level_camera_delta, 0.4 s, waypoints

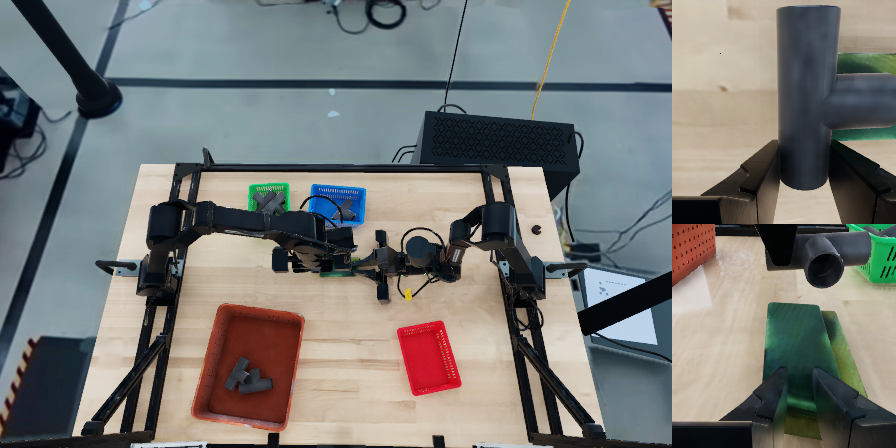R 52 1005 349, -96 28 2, 2 -1 100, 13. L -52 964 338, 7 100 6, 100 -7 1, 23. Camera 1031, 0 90 43, 100 0 0

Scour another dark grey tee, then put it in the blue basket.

R502505500499501496499 L511448608497487502477
